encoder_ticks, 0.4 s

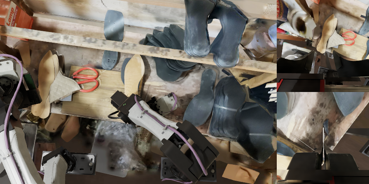R joints 50 101 57 -63 33 117, 204 -89 18, 27 -53 -80, -88 -47 2, 2. L joints 34 59 56 -47 12 15, 229 353 178, 63 18 -75, 27 -96 -1, 71. Camera 56 -36 983, 24 1 -97, 5 -100 0
2619,3198,2701,1335,2424,3375,2,2435,2715,2681,1508,2185,2214,71

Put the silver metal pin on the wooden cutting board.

2615,3155,2767,1247,2413,3357,0,2435,2715,2681,1508,2185,2214,72
